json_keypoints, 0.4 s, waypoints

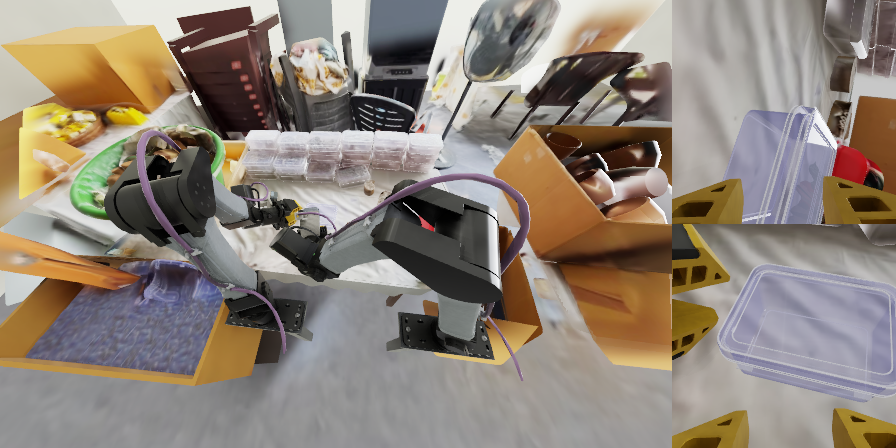R 247 138 70, 86 18 -47, 21 -98 2, 32. L 331 215 52, 59 -68 -43, 28 -33 90, 31. Camera -77 4 569, 57 11 -81, 12 -99 -5
{"right": {"points": [144.1, 115.9, 127.3, 241.9, 163.0, 69.9, 253.0, 112.5, 70.7]}, "left": {"points": [260.2, 296.6, 103.9, 338.3, 206.4, 75.2, 324.1, 223.2, 29.2]}}

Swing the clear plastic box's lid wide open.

{"right": {"points": [145.2, 105.4, 132.8, 244.3, 150.0, 75.8, 253.9, 99.4, 76.2]}, "left": {"points": [260.4, 301.1, 103.8, 328.6, 203.2, 75.3, 316.3, 221.1, 29.4]}}
